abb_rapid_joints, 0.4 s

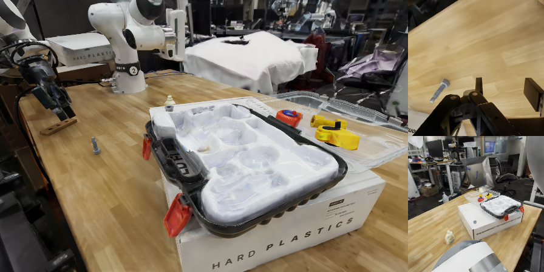R joints 70 30 -21 -123 -16 135 98, 377 326 70, 12 -43 -89, 60 75 -28, 51. Camera 196 -368 330, 67 55 -50, 64 -77 0
MoveAbsJ [70.1,30.5,-20.9,-123.1,-16.2,135.3,97.9], vmax, fine, tool0;
g_MoveTo 50.6;

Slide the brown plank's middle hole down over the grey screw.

MoveAbsJ [64.5,25.9,-15.4,-127.1,-16.3,144.0,77.8], vmax, fine, tool0;
g_MoveTo 55.6;
